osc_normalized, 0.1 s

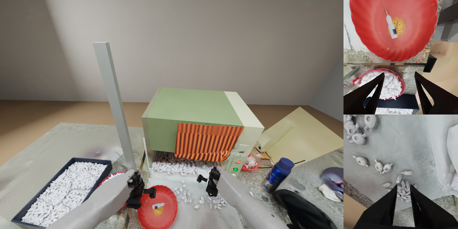R 568 -206 52, 1 0 -100, 86 -50 1, 30. L 470 241 151, 0 0 -100, -100 0 0, 70. Base. Camera 152 60 912, 85 1 -53, 2 -100 2

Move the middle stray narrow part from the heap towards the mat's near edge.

[-0.026, 0.016, -0.034, 0.005, 0.015, 0.003, 0.33, 0.005, 0.003, 0.002, 0.001, -0.004, 0.002, -0.56, 0.000, 0.000, 0.000]
